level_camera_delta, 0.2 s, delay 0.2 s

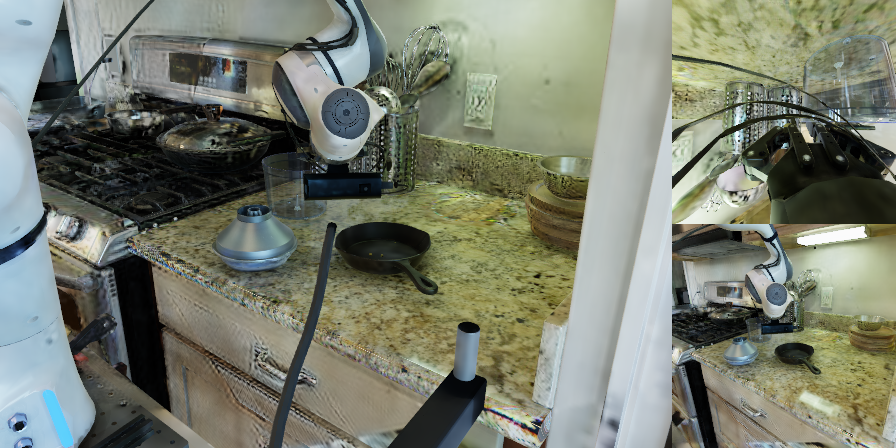R -13 307 1099, -8 44 89, -100 0 -9, 25. Camera 415, 0 38 93, 100 0 0

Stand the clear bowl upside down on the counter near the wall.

R497499504500501501475
